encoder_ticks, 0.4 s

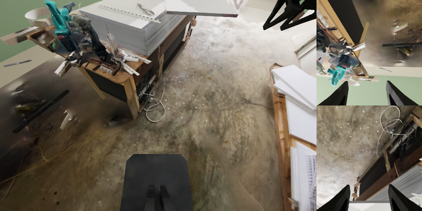R joints -126 58 115 -111 70 49 -70, 555 -310 393, 34 0 -94, 0 100 0, 49. L joints 88 -90 -70 122 -97 -76 81, 436 503 380, 46 21 -86, -68 71 -19, 49. Torso joints 12. Base. Camera 222 27 513, 50 -3 -87, 0 -100 3
612,2702,3353,790,2846,2604,1253,49,3053,1021,1248,3432,950,1180,2966,49,12,0,0,2048

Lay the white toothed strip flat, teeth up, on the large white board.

612,2702,3353,790,2846,2604,1253,49,3053,1021,1248,3432,950,1180,2966,49,12,19,-6,2045
